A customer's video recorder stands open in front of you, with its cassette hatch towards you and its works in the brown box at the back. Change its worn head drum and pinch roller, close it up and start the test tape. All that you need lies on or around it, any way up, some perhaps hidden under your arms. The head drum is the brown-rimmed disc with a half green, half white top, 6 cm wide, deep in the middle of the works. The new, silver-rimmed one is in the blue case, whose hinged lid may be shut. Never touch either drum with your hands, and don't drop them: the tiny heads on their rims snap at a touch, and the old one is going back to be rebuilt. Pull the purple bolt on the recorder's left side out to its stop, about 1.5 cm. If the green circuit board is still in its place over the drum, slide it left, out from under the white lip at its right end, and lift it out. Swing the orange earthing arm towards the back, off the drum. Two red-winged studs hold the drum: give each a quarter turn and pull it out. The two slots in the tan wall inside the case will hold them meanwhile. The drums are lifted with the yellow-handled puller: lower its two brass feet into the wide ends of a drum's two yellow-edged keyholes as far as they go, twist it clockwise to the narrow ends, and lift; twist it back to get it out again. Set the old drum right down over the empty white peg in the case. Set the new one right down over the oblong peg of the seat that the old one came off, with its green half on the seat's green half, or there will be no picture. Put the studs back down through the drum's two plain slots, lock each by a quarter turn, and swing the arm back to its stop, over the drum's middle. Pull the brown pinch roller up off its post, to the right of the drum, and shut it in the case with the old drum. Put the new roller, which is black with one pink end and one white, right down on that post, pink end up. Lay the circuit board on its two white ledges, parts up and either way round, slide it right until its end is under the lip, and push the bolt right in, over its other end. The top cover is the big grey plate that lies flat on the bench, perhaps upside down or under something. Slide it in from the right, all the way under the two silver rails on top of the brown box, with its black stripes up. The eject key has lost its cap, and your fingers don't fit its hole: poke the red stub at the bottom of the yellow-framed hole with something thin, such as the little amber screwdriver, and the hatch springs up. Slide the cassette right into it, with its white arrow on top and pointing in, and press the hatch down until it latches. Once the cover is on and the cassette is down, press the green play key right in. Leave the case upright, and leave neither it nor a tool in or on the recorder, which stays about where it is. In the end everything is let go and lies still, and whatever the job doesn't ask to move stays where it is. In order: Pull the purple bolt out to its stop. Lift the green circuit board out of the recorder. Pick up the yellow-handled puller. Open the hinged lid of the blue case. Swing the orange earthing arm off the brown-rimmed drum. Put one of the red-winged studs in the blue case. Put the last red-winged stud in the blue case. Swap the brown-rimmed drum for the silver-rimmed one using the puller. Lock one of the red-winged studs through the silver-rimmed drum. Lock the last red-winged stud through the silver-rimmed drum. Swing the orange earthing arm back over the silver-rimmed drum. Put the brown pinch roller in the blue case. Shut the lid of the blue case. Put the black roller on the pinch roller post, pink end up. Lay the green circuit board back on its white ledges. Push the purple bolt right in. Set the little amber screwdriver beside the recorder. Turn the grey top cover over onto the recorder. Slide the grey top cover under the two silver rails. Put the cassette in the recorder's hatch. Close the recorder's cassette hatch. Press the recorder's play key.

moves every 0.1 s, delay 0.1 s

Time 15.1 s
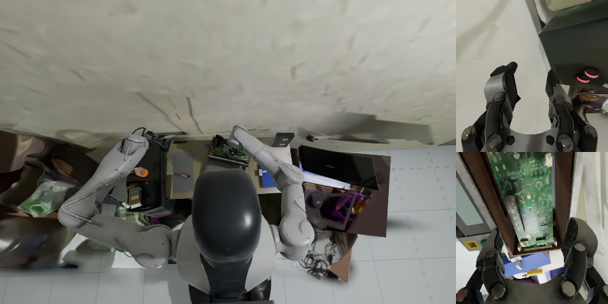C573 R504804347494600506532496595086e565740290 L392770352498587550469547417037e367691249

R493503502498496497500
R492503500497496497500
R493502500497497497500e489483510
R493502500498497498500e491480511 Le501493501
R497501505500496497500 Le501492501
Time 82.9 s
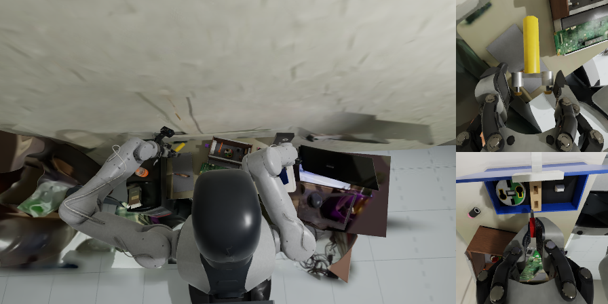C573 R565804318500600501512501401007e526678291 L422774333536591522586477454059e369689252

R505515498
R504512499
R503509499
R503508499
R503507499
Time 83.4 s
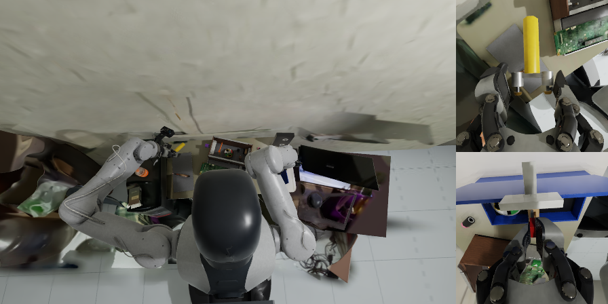C573 R566811317500600501512501401007e529682294 L422774333536591522586477454058e369689252

R503507499
R503507499
R502506500
R501503500
hold
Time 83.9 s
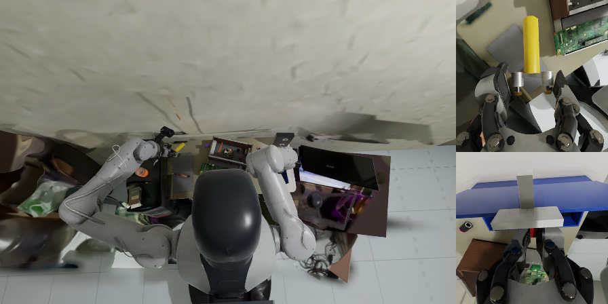C573 R567814317500600500512500401007e530685295 L422774333536591522586477454058e369689252

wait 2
R501507500500500500507
R501513500
R500510499
R499508499
R500509500
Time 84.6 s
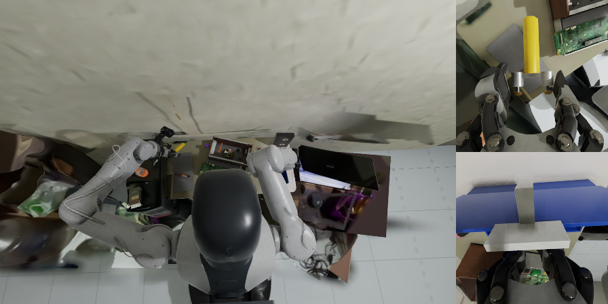C573 R568817317500600500512500401007e531687296 L422774333536591522586477454058e369689252

R499507500
R499506499
R499506500
R500507499e496510500
R500507500e496510500
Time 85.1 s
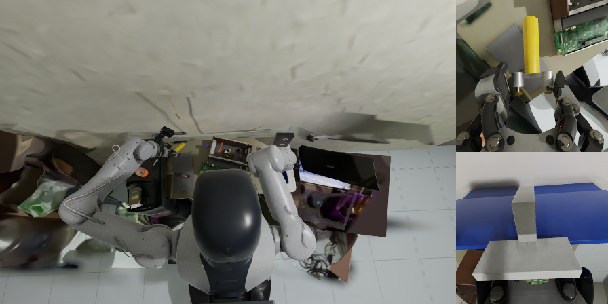C573 R568820317500600501512501401007e532690297 L422774333536591522586477454058e369689252

R500507499
R499506500
R499503500500500501514
R499501500500500501511
R500500500500500500507
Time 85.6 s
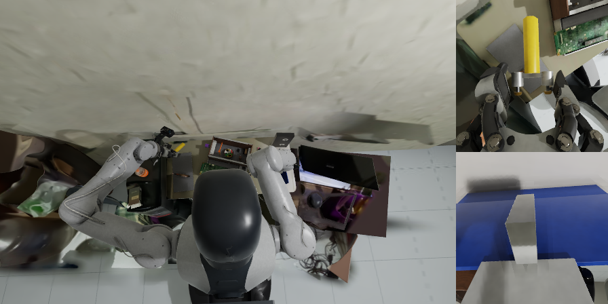C573 R568823317499600500512501401014e531692297 L422774333536591522586477454058e369689252

hold
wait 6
R500483500
R500465500
R490454507501505500500
R480452512501509500500
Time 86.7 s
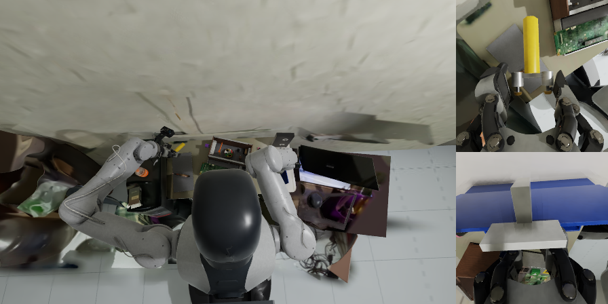C573 R567814317499600500510500401017e530687295 L422774333536591522586477454058e369689252

R472467516501513500500
R471482517501517500500e506474492
R469493515500517500500e514480498
R468496516501519502500
R470499514501518502500
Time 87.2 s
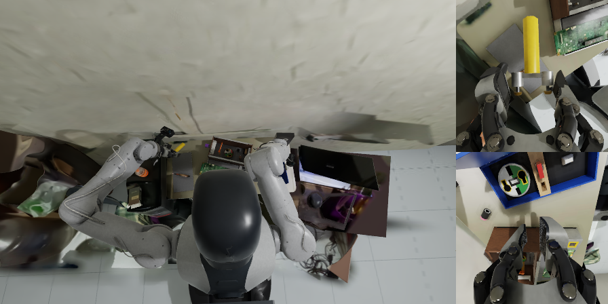C573 R554803323501600500481500402017e528674290 L422774333536591522586477454058e369689252

R472500512500517501500e509494501
R471500513500518500500e515493503
R469499515501519502500
R470499514501518502500
R472499513500518501500e514500505
